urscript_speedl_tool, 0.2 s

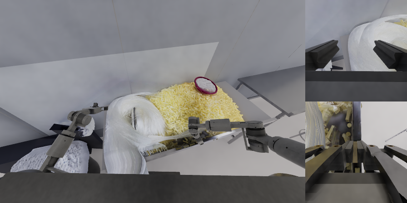R 424 929 367, 47 87 17, 27 4 -96, 8. L -456 732 595, 2 68 74, 100 -1 -1, 74. Base. Camera 989, 0 74 67, 100 0 0

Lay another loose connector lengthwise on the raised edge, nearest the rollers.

speedl(in_tool([0.005, 0.000, 0.005, -0.01, 0.02, 0.01]), a=5) # right
rq_move(251) # right
speedl(in_tool([0.000, 0.000, 0.000, 0.00, 0.00, 0.00]), a=5) # left
rq_move(0) # left
set_base([0.000, 0.000, 0.00])
